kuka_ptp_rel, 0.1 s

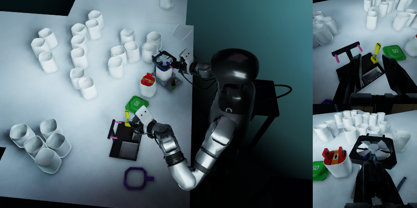R joints 4 -24 -16 -49 50 52 -33, 287 -237 151, 92 -19 -33, -20 -98 0, 3. L joints -26 59 -4 -36 -83 51 35, 332 127 174, 85 -30 -43, -34 -94 0, 36. Camera 58 608 1090, 20 -53 -83, -94 -35 0

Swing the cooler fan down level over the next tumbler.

R: PTP_REL {A1 -0.09, A2 -0.04, A3 -0.05, A4 0.11, A5 0.06, A6 0.02, A7 0.00}
R: GRIP(2.0)
L: GRIP(36.3)
